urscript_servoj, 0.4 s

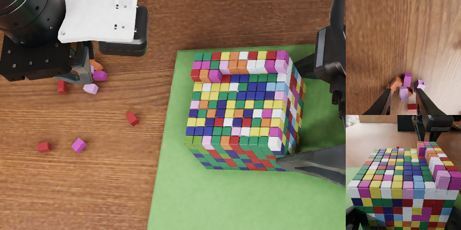R joints 15 135 48 58 -74 -28, 326 10 28, -2 99 -14, 100 2 0, 81. L joints -4 119 81 -51 0 79, 379 232 23, 1 0 -100, -99 -14 -1, 24. Camera 25 -203 698, 37 41 -83, 18 -91 -37
servoj([0.2687, 2.3526, 0.8351, 1.0107, -1.2927, -0.4955]) # right
rq_move(38) # right
servoj([-0.0613, 2.0835, 1.4086, -0.8837, -0.0013, 1.3735]) # left
rq_move(189) # left

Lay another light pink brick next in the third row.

rq_move(44) # right
servoj([-0.0557, 2.0839, 1.4107, -0.8867, 0.0036, 1.3751]) # left
rq_move(196) # left
